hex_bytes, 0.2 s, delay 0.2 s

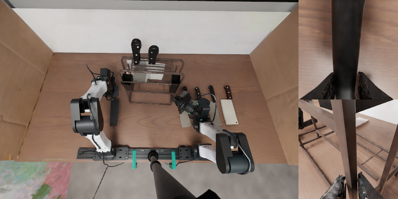R 160 757 322, -72 26 65, 67 0 74, 12. L -234 849 388, 0 98 21, 100 -1 3, 26. Camera 895, 1 93 38, 100 -1 0

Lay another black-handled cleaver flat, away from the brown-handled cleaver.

8017F7805800800800FFF7F47FE83E8027F7801FFF
